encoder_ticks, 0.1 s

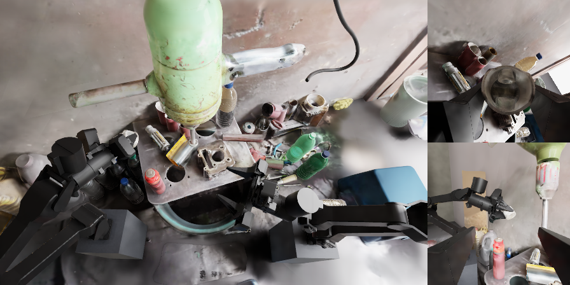R joints 79 57 14 56 8 -2, 84 -40 261, 31 93 22, 95 -32 0, 75. L joints -29 27 35 -28 0 -46, 215 243 244, 83 -45 -34, -11 -73 68, 42. Camera -126 1 835, 50 -1 -87, 2 -100 2
2949,2700,2206,2688,2138,2029,75,1723,2355,2449,1726,2047,1522,42

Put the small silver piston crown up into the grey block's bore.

2949,2700,2206,2688,2138,2029,75,1639,2399,2448,1805,2027,1445,0
